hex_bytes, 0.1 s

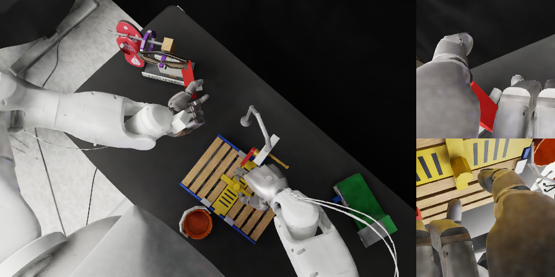R 92 888 54, -34 94 -4, 12 0 -99, 33, tips -44 -78 196, -39 -117 196, -19 -80 96, 0 -82 92, 20 -87 81. L -11 829 314, 77 0 64, 19 95 -23, 64, tips -51 65 200, -50 139 200, -17 78 100, 1 80 93, 21 83 84. Camera 998, 0 98 21, 100 0 0

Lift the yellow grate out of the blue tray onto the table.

7FF7F58258008008009DF8008008008008008008008008008008008008008008008008008008008008004E1800800800800800800800800800800800800800800800
